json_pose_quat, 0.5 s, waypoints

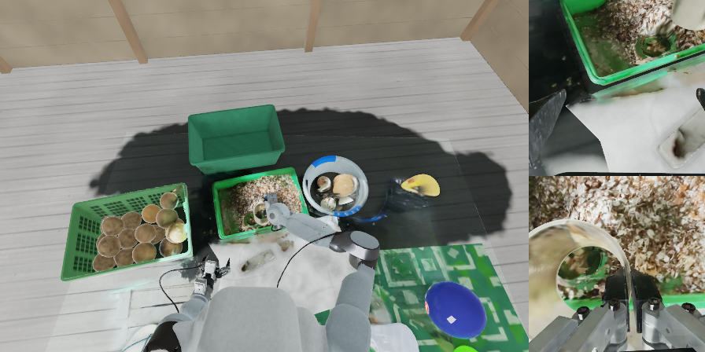R 568 -31 193, 41 10 -90, 25 -97 1, 5. L 309 207 235, 82 -13 -56, -15 -99 2, 101. Camera 68 -21 1469, 48 2 -88, 3 -100 0
{"right": {"position": [0.568, -0.031, 0.193], "rotation": [0.023, -0.968, -0.126, -0.217], "gripper": 0.005}, "left": {"position": [0.309, 0.207, 0.235], "rotation": [0.043, 0.881, -0.059, 0.467], "gripper": 0.101}}

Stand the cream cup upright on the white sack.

{"right": {"position": [0.473, -0.204, 0.185], "rotation": [0.028, -0.967, -0.130, -0.217], "gripper": 0.000}}
